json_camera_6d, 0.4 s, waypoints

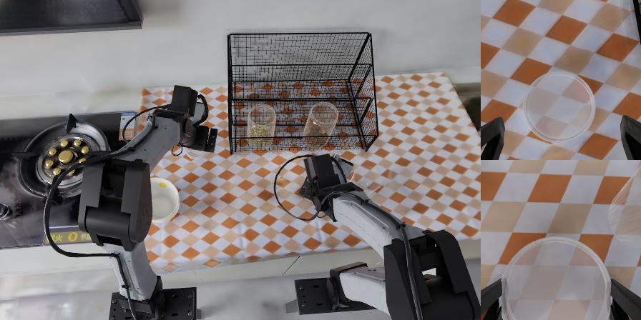R 245 87 860, 28 0 96, 87 42 -26, 80. L -134 -58 900, 8 9 99, 98 15 -9, 98. Camera 827, 0 -47 -88
{"right": {"position": [0.245, 0.087, 0.860], "rotation": [0.402, -0.908, -0.118, 0.871, 0.419, -0.258], "gripper": 0.080}, "left": {"position": [-0.134, -0.058, 0.900], "rotation": [0.161, -0.984, 0.072, 0.984, 0.154, -0.091], "gripper": 0.098}}

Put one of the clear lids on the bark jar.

{"right": {"position": [0.238, -0.051, 0.760], "rotation": [0.358, -0.895, -0.265, 0.872, 0.422, -0.248], "gripper": 0.040}, "left": {"position": [-0.134, -0.058, 0.900], "rotation": [0.161, -0.984, 0.074, 0.984, 0.154, -0.092], "gripper": 0.098}}
